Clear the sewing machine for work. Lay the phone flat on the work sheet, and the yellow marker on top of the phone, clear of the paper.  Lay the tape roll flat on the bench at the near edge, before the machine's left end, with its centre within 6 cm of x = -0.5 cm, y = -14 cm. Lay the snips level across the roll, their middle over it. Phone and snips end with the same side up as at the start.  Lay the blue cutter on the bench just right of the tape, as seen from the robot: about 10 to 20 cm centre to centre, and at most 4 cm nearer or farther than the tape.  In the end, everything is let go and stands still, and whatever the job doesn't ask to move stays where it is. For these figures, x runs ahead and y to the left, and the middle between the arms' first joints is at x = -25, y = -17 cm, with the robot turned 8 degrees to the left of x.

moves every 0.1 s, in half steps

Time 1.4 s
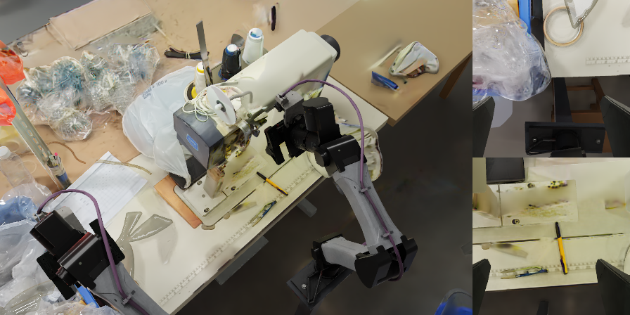C558 R527741417446555563577502564087 L421740327467588536575502566087

L502510501500506500460
L503518502498510499460
L507536503498524499467
L512546507500536500488
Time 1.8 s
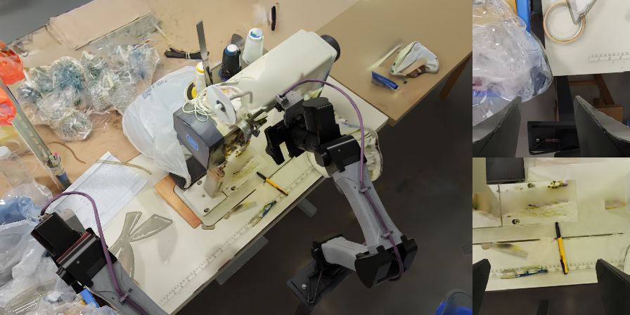C558 R527741417446555563577502564087 L421746327471589534579502562039

L519554508500546500493
L522556507500552500500
L522556507500554500500
L521556509503556500500
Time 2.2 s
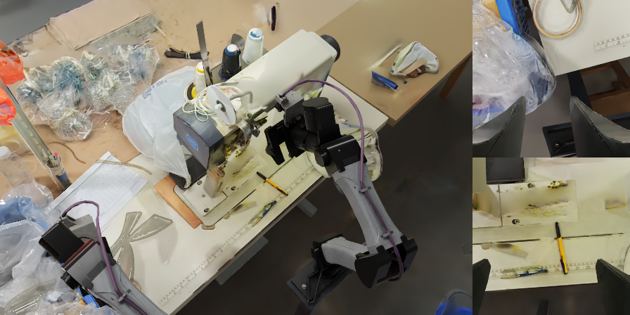C558 R527741417446555563577502564087 L423758328482592536591501542036

L520554511503558500500
L520554511502558501500
L518552512502558501500
L518554512502558501500
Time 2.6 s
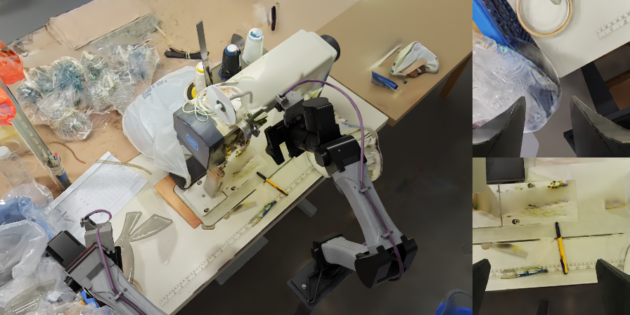C558 R527741417446555563577502564087 L426769328493593536598500520036

L517554514502558501500
L519558515502558501500
L519560518500558500500
L518564517498558499500
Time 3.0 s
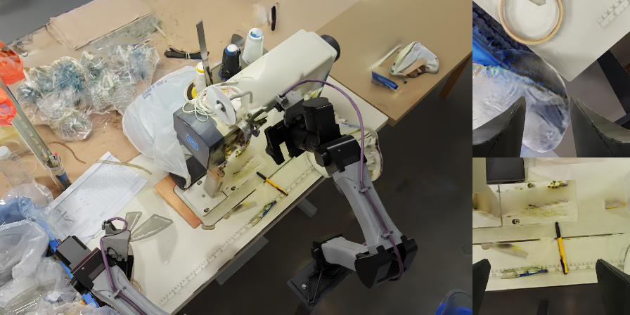C558 R527741417446555563577502564087 L428780328503594533600500491036

L518566517498558499500
L518566517497558500500
L519564515499556502500
L517566514499556502500
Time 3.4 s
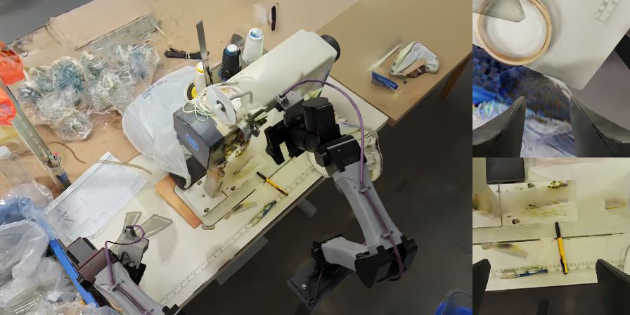C558 R527741417446555563577502564087 L430791329512596527593499464036

L512544510500540500500
L511540509500536500500
L507536511502532501500
L509540507499532502500
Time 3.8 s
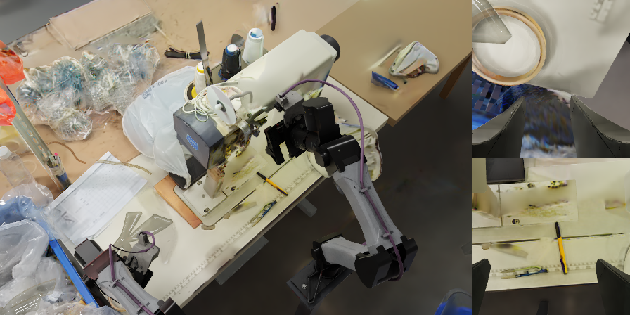C558 R527741417446555563577502564087 L431798330516596523586498449036

L508530506500524500500
L503524505500518500500
L502522507502512501500
L503524505500510500500
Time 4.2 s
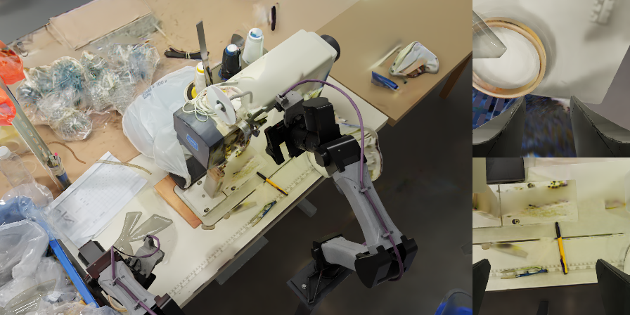C558 R527741417446555563577502564087 L432802330517596521582499442036

L505522504500510500500
L505522504500508500500
L505522504501508498500
L505520504501508498500
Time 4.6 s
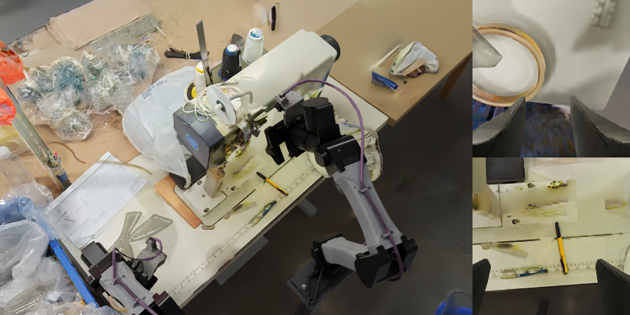C558 R527741417446555563577502564087 L432805330517596521580499440036

L505514504501506498500
L505508504
L503506505
L503504505
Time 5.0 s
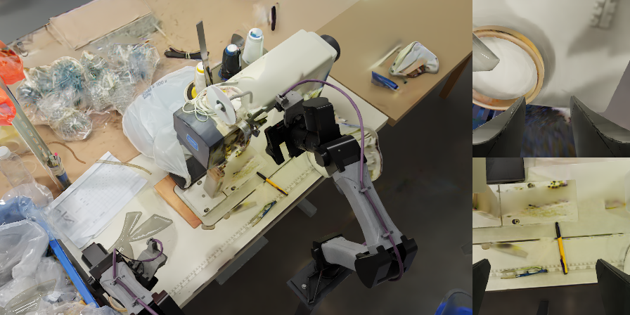C558 R527741417446555563577502564087 L432806330517596520580498440036

L503504505
L503504502
L503502502
hold
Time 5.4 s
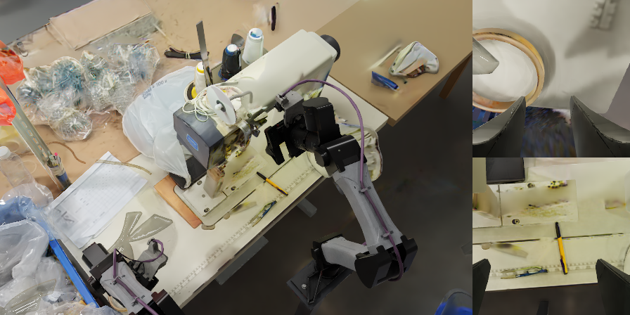C558 R527741417446555563577502564087 L432806330518596520579498439036

hold
hold
hold
hold
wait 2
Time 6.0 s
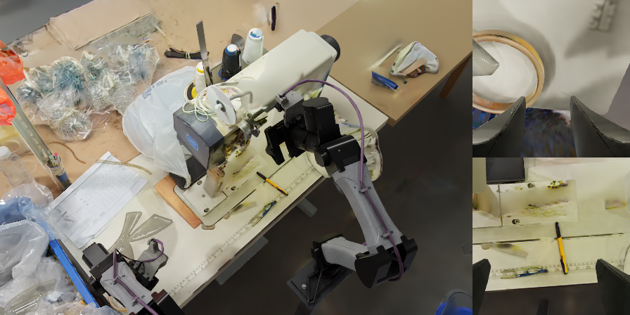C558 R527741417446555563577502564087 L432806331518596520579498438036

hold
hold
L499506504
L499510507
L501522508
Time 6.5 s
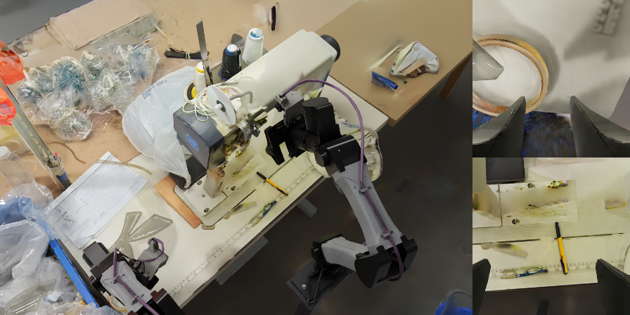C558 R527741417446555563577502564087 L432807332518596521578500438036

L501528508
L502522504
L503520500
L501518498
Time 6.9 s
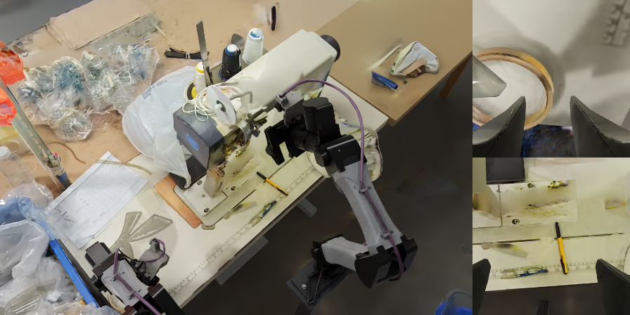C558 R527741417446555563577502564087 L432811333518596521578500437036

L502518497
L502512497
L502512497
L501514498
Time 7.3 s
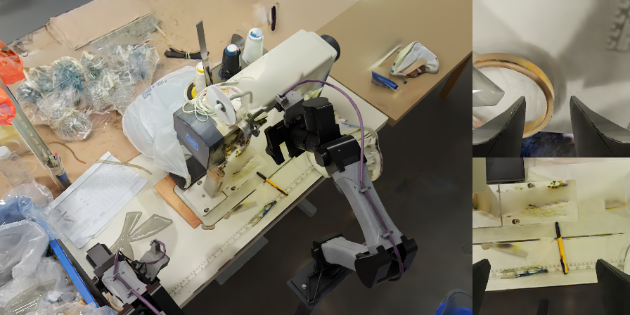C558 R527741417446555563577502564087 L432814333518596521578500437036

L502518497
L502516497
L502510497
L502504497
